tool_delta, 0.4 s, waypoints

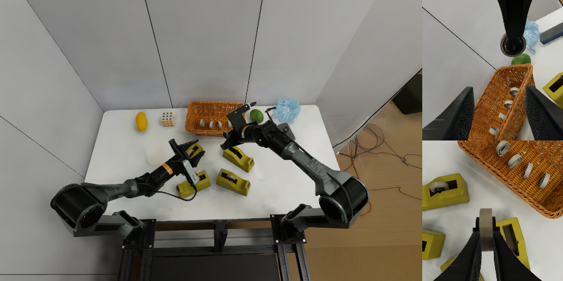R 62 724 462, -40 79 47, 77 1 64, 10. L -61 724 408, 72 6 69, 48 67 -56, 45. Camera 974, -1 86 52, 100 2 0

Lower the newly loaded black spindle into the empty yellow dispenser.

R417549578515476477490 L436416432526460495501
